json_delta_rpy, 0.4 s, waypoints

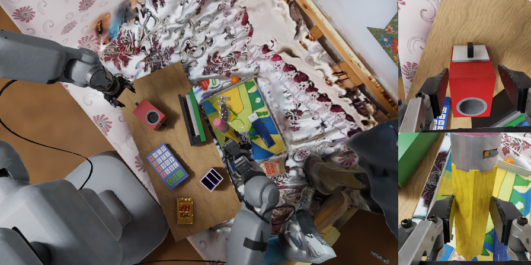R 547 -69 193, 23 60 -77, 97 -3 26, 36. L 341 259 227, 7 -26 -96, 97 25 0, 53. Camera 438 -45 1390, 2 5 -100, 78 -63 -1

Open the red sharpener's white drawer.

{"right": {"position": {"x": -0.1, "y": -0.1, "z": -0.2}, "rotation": {"roll": 0.0, "pitch": 0.0, "yaw": 0.1}, "grip": 0.00}, "left": {"position": {"x": -1.3, "y": 3.9, "z": -13.9}, "rotation": {"roll": 0.6, "pitch": 0.4, "yaw": -0.7}, "grip": 0.55}}
